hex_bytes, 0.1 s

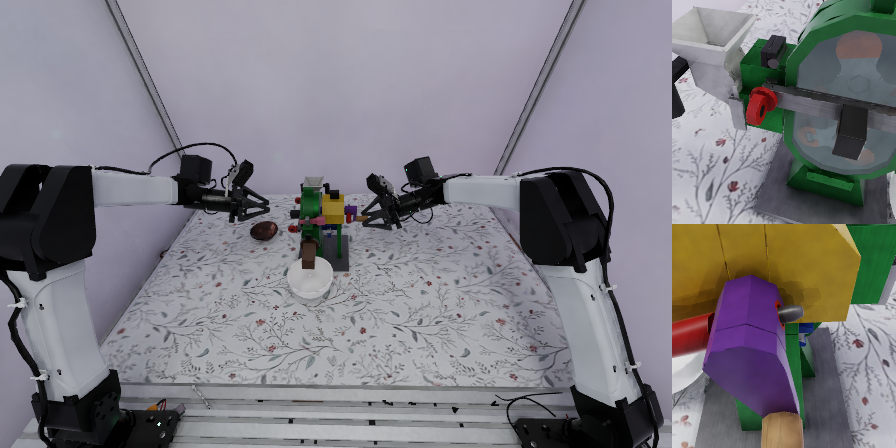R 75 464 539, -91 42 2, 2 0 100, 44. L -204 422 549, 91 35 23, 26 -4 -96, 33. Camera 598, -1 67 74, 100 2 0

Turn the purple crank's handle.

8018048008008008008777C582F7E17C5828816A46
